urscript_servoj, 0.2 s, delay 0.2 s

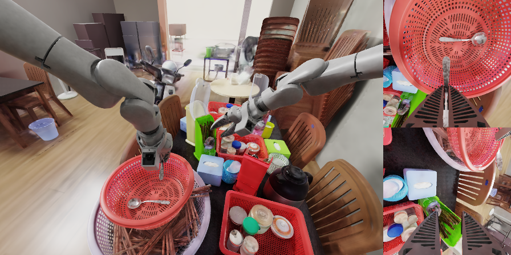R joints 73 -44 -146 -95 -12 23 9, 631 -93 310, 39 50 -77, 11 81 58, 53. L joints -88 36 150 -133 12 2 -44, 477 143 280, 36 1 -93, -3 100 0, 7. Base. Camera 53 25 746, 81 1 -58, 1 -100 1
servoj([1.2722, -0.7689, -2.5538, -1.6541, -0.2034, 0.3943, 0.1562]) # right
rq_move(142) # right
servoj([-1.5278, 0.6240, 2.6171, -2.3152, 0.2119, 0.0374, -0.7753]) # left
rq_move(239) # left
set_base([0.000, 0.000, 0.0000])

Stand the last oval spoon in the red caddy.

servoj([1.2777, -0.8006, -2.5516, -1.6580, -0.0896, 0.4149, 0.2008]) # right
rq_move(138) # right
servoj([-1.5513, 0.6097, 2.6448, -2.3270, 0.3533, -0.0252, -0.7104]) # left
rq_move(255) # left
set_base([0.000, 0.000, -0.0003])
